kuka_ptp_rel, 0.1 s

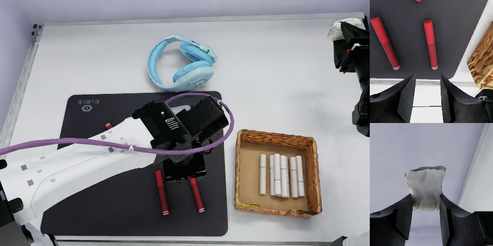R joints -14 100 50 46 -11 90, 505 -358 216, 100 -5 -6, -6 1 -100, 37. L joints -55 103 83 -61 -6 -63, 194 7 99, 18 -7 -98, 15 -98 10, 34. Camera 10 -17 737, 44 5 -89, 2 -100 -4

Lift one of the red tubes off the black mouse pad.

R: GRIP(0.0)
L: PTP_REL {A1 0.34, A2 -0.80, A3 -4.30, A4 2.48, A5 -0.51, A6 -0.35}
L: GRIP(34.1)
